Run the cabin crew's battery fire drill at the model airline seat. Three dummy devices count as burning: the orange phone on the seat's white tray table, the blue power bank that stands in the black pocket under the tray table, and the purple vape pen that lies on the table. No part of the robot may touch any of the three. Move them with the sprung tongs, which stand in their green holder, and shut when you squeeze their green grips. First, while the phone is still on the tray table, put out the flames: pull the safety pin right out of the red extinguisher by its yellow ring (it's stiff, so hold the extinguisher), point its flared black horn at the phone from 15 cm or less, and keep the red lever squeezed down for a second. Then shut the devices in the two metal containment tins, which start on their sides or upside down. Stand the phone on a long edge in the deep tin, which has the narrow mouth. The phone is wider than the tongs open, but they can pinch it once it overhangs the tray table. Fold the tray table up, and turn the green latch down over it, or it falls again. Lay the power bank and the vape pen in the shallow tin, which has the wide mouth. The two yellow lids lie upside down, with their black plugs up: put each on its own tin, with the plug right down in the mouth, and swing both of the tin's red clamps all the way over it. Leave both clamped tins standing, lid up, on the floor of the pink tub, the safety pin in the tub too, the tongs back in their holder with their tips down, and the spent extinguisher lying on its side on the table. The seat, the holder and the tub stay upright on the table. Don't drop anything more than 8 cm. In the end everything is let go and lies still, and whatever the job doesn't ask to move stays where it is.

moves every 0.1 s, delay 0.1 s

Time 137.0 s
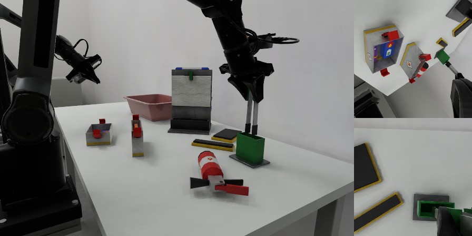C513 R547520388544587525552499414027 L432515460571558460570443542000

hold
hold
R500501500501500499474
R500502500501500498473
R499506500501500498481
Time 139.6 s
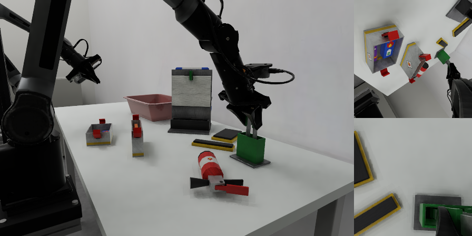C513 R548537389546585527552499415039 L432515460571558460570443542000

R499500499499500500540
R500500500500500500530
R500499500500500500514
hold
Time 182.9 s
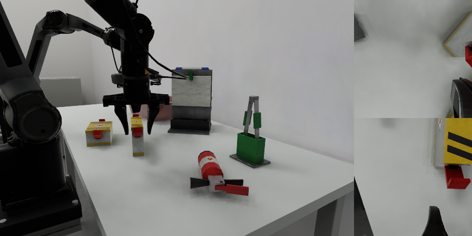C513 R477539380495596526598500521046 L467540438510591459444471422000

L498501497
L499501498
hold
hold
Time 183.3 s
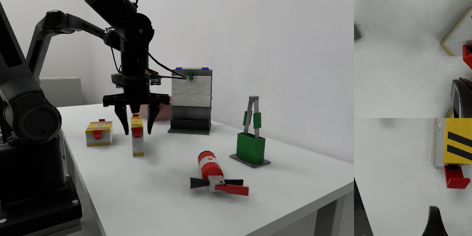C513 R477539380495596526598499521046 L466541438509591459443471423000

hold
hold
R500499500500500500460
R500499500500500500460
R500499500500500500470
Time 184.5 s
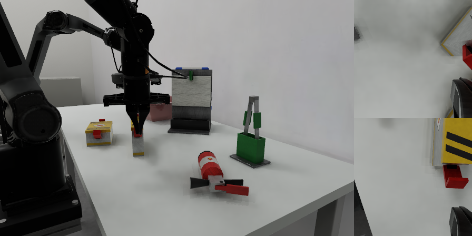C513 R478539380496596526598499521000 L466541437508591459442471424000

R495520511 L502518487
R493510514 L503508485
R493502515 L503499484
R494498515 L503495485
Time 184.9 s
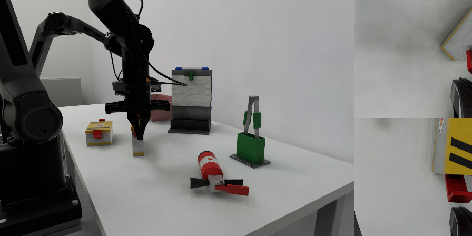C513 R477543383496597526597498523000 L466546433507591459441471425000

R496497514 L505493486499497499500
R495498515 L505493484
R495498517 L505493482
R495499515 L505494482
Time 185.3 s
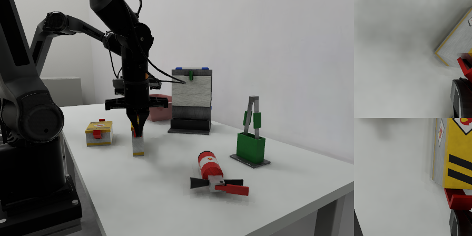C513 R476542387496597525598499521000 L467545431508591459442471424000

R496500513 L504495483
R497501509 L503497488
R497501506 L503497491
R497501506 L502498492
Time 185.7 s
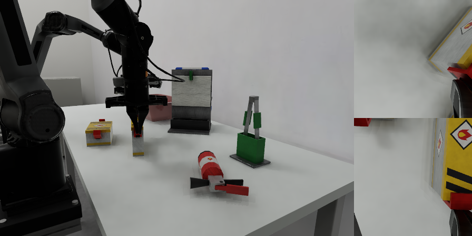C513 R476541389496597525598499521000 L467544428508591460442471424000

R497502506 L503497492
R498501506 L502498492
R498501506 L502498492
R498501506 L502498492
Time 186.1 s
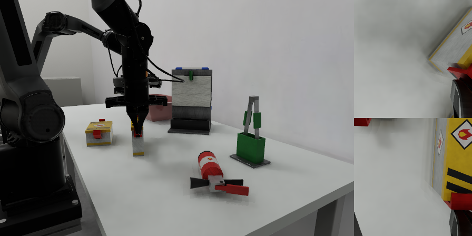C513 R476541389496597524598499521000 L467544428508591460443471423000

R498501506 L502498493
R498501506 L502498493
R498500506 L502498493
R500493496 L500491503
R502486486 L497483514
R482489484497498502500 L478486528504512497500
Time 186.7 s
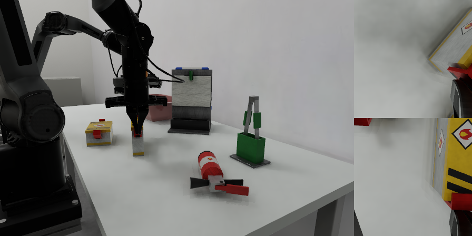C513 R475542389495597524598499521000 L467544428508591460443471423000

R460495485493498503500 L459489543509524494500
R444509507496496500500 L443501558514535489500
R440520524502495496500 L435511567517540485500
R445521532505498496500 L438518560515539485500
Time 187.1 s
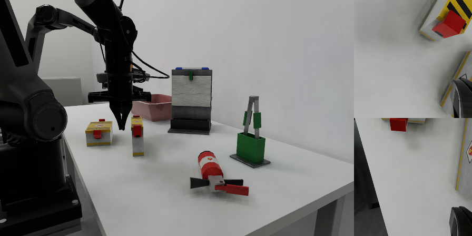C513 R465539388493597522597501526000 L457540436506592462427479435000

R451519531506501498500 L443521549513537487500
R462516519502505502500 L456519534510528491500
R472513510499508504500 L466516524508522494500
R486510502497506503500 L481509516505512497500
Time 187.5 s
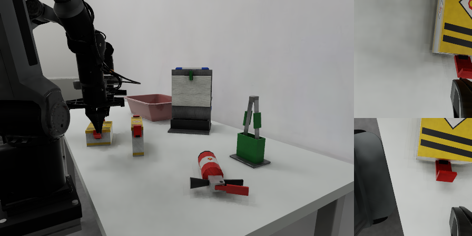C513 R446545400495596527596498527000 L438547451506596471404498472000

R496506500498504501500 L489504513503506499500
R501503500 L494501511
R502502499 L495501511
R502502499 L495501510
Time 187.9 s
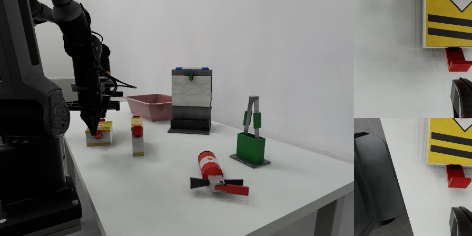C513 R443546400494596526597500522000 L435548452506596473402500480000

R503502499 L495501510
R502502499 L495501508
R502501498 L496501505
R501501498 L498501502
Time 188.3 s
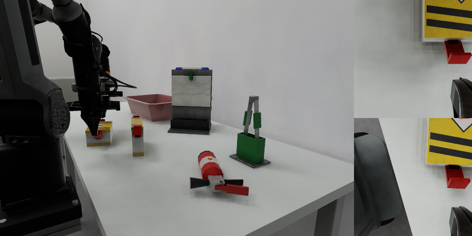C513 R444546400494596526597500522000 L434548454506596474402501480000

R501501498
hold
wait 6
R500508503 L500509498
R499517506 L501517496
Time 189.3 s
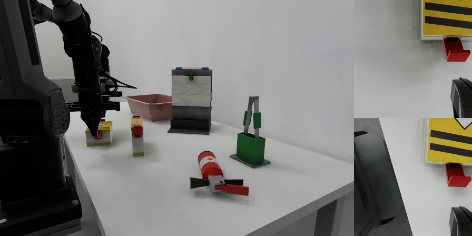C513 R444547400495597526597499522000 L434549455506596474402500480000

R498519510 L503519491
R497516513 L504517487
R496505515 L504508483
R495496518 L503500481
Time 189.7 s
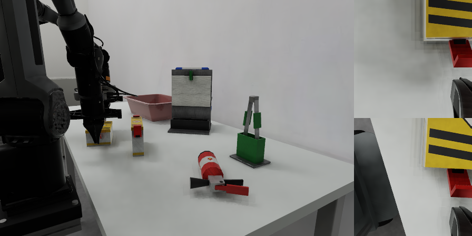C513 R444552402495597524598499522000 L435553453507597475402502481000

R495491519 L503497481
R495492516 L504496482
R496493516 L505495482
R496492520 L505495480
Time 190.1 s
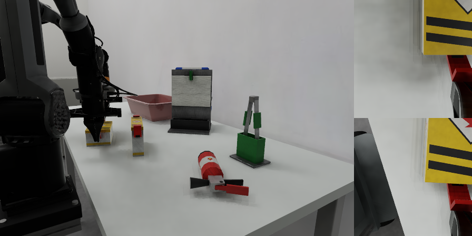C513 R443552405495597522598500521000 L435553450506597476402501480000

R496491522504499500500 L504495481
R496490524505499500500 L504496483
R497492519505499500500 L503497487
R498494514504500500500 L503497489
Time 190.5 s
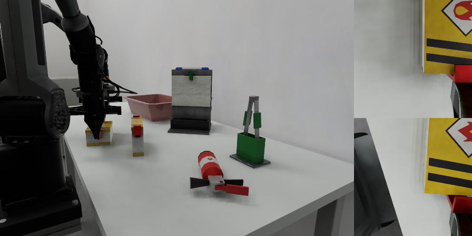C513 R442551408495597523598500522000 L436552446506597476402501480000

R498495510 L503497491
R498495510 L502498492
R498495510 L502498492
R498495510 L503498492
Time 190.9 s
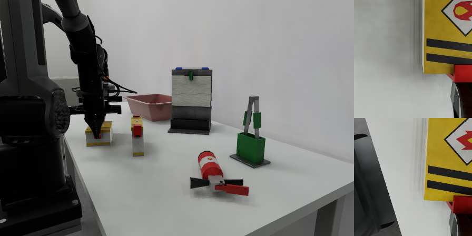C513 R442551409495597523598500522000 L436552446506597476402501480000

R499496509 L502498492
R499496509 L502498493
R499496508 L501499494
R499496508 L501499494
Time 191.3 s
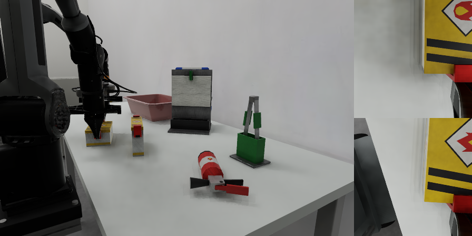C513 R442551409495597522598500522000 L436552446506597476402501481000

R499496508503500500500 L501499494
R501490499 L499489505
R503483490 L497480515
R517476477504505499500 L500465498491500498500
R530474463504511499500 L503455478484500496500
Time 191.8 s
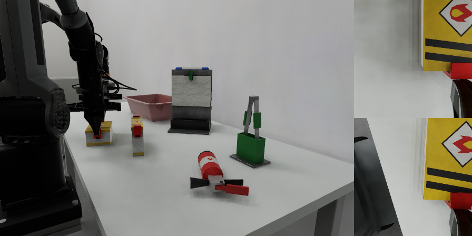C513 R442547410495596527598499521000 L436548446505596474402500480000

R545477448503518500500 L504460472484500496500
R553480441502523500500 L504468474486500497500
R555480439502524501500 L502483486492501498500
R553480440502524502500 L500492495497501498500
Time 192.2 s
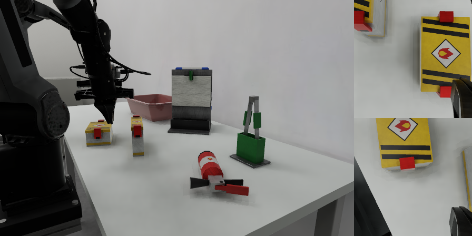C513 R458536398504593537600496501000 L438536437509591459402500479000

R544483445502521502500 L499497501
R535487451502519503500 L499498502
R522493462501513504500 L499499503
R513497471500509504500 L499499503
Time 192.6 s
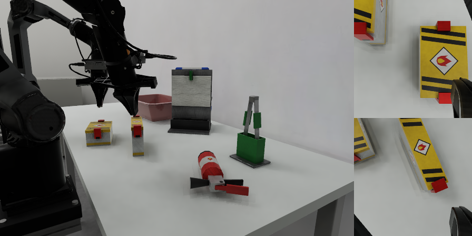C513 R475528384515590541597495475000 L438535436509590457402500480000

R502501481499505504500 L499500503
R496503489499502504500 L499501503
R493504493499501504500 L499502503
R492504494499500504500 L499502502
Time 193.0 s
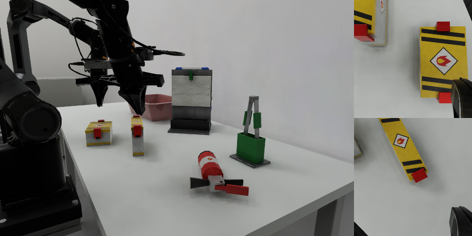C513 R479527380517590541595496469000 L438535436510590457402501481000

R492504494498500504500
R492504494498500504500
R493504495499500503500
R495503496
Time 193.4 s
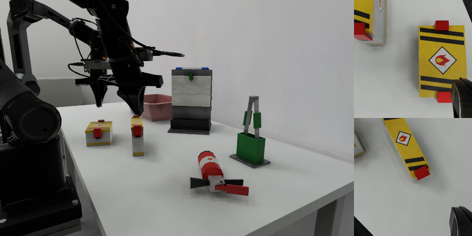C513 R478527379515590540595498469000 L437535436509590457402501481000

R497503497
R498503498
R499502499
hold
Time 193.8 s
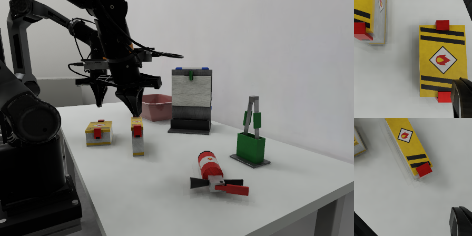C513 R477527379514590540595499469000 L437535436509590457402501480000

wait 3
L500500500500500500540
L500500500500500500540
L500500500500500500540
L500500500500500500540
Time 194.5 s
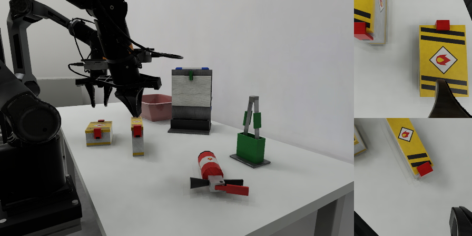C513 R477528378514591540595499469000 L437535436510590457402501480039

L500500500500500500540
L500500500500500500527
L500500500500500500511
hold
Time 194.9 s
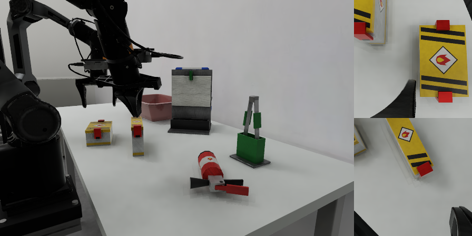C513 R477528378514591540595499469000 L437535436510590457402501480089

hold
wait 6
L501511495
L502523490
L504533486
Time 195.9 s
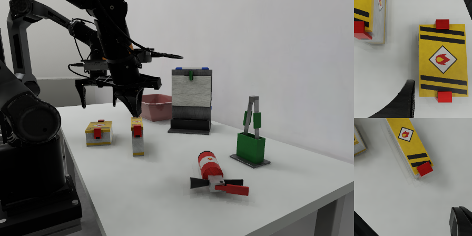C513 R477528378514591540595499469000 L437536436510590457402501480090

L505538481
L504537481
L503534482
L502529484
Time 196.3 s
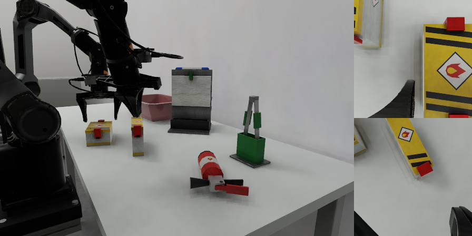C513 R477528378514591540595499469000 L439547432511590458402502480090

L501525486
L500517490
L499510493
L499505495
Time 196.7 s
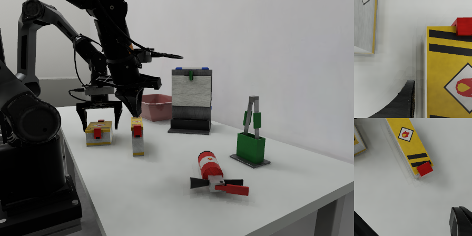C513 R477528378514591540595499469000 L440554429511590458402503479090

L498504496
L498504496
L498504496
L498503496
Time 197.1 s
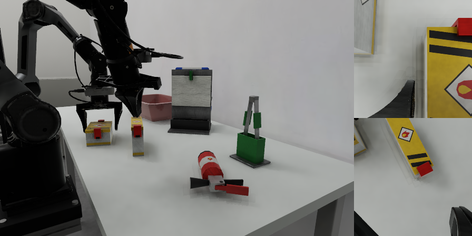C513 R477528378514591540595499469000 L440554429511590458402502479090

L499502498
hold
hold
hold
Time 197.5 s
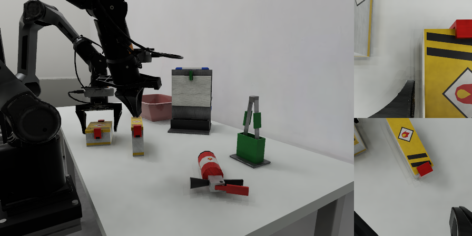C513 R477528378514590540595499469000 L439555428510590457402501480090

hold
L500500500500499500460
L500500500500499500460
L500500500500500500460
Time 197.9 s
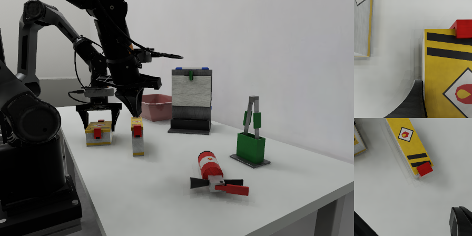C513 R477528378514590540595499469000 L439555428510590457402501480073

L500500500500500500460
L500500500500500500460
L500500500500500501460
hold
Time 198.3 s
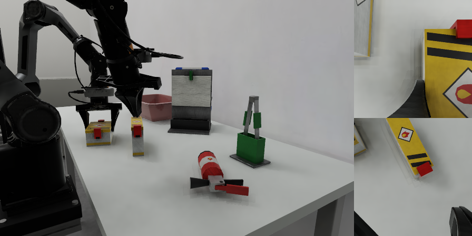C513 R477528378514590540595499469000 L439555428510590457402501480072

hold
L501486502499499500490
L502472504499498500490
L509463524501488501490
L518456542502479501490
L525457560503471500490
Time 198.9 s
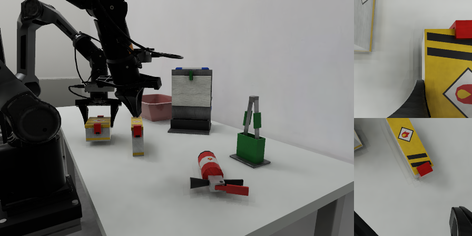C513 R477528378514590540595499469000 L439550431509590458403498474072

L526461567503467499490
L525464570503465497490
L524465570504465496490
L525466571504464494490
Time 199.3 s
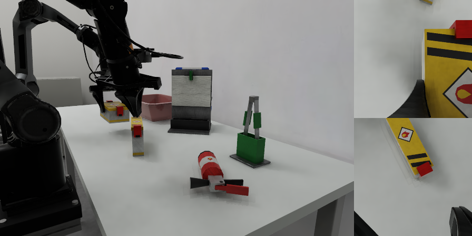C513 R477528378514590540595499469000 L447541452521592468419498441072

L526466572504463493490
L525468574503461493490
L525469576502460493490
L524473578501458494490
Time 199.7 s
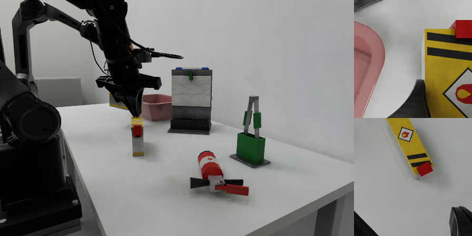C513 R477528378514590540595499469000 L454534473533593482449501414072

L523478580500457496490
L521483580499456497490
L520485581499456497490
L518486580500457495490
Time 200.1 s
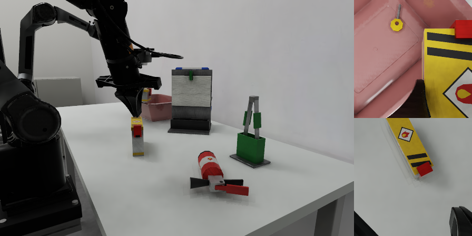C513 R477528378514590540595499469000 L461531497537593498495500400072

L517487580501459494490
L518488576503463493490
L519487573504467492490
L516486558505475492490
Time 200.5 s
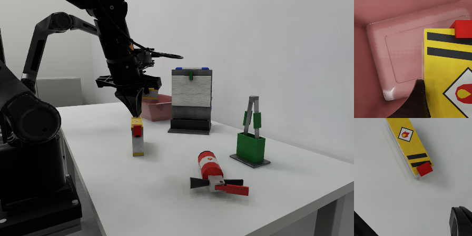C513 R477528378514590540595499469000 L467534521535593513538499408072

L513485545505481493490
L508483528505489494490
L506481518505494495490
L504479512505498495490
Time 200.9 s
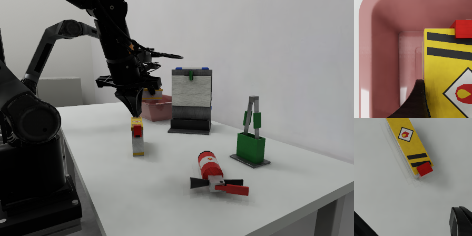C513 R477528378514590540595499469000 L469536532533592521555499417072

L504478511505499495490
L504478510505499495490
L505478510505499495490
L504481508504499495490
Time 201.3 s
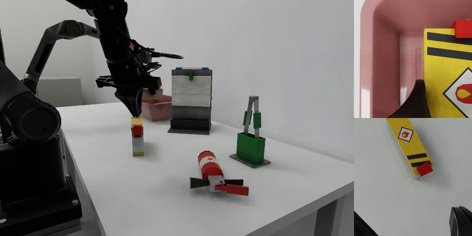C513 R477528378514590540595499469000 L470535533533592522556499417072

L503484506503499496490
L502489504502499497490
L501493503
L501497502
